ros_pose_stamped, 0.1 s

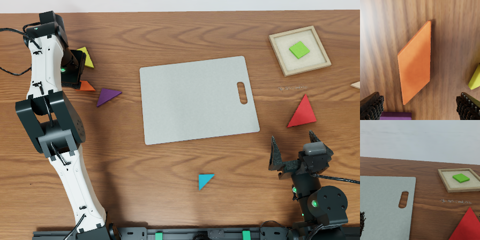R 240 -219 176, 99 13 -10, 13 -99 4, 87. L 483 383 56, 8 3 -100, 99 -9 7, 55. Camera 31 35 895, 34 3 -94, 0 -100 -3
right_pose: {position: {x: 0.2400, y: -0.2190, z: 0.1756}, orientation: {x: -0.739, y: -0.064, z: -0.670, w: 0.029}}
right_gripper: {position: 0.0866}
left_pose: {position: {x: 0.4828, y: 0.3833, z: 0.0562}, orientation: {x: 0.736, y: 0.675, z: 0.039, w: 0.013}}
left_gripper: {position: 0.0548}

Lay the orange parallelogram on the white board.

left_pose: {position: {x: 0.4848, y: 0.3873, z: 0.0543}, orientation: {x: 0.730, y: 0.682, z: 0.042, w: 0.020}}
left_gripper: {position: 0.0545}
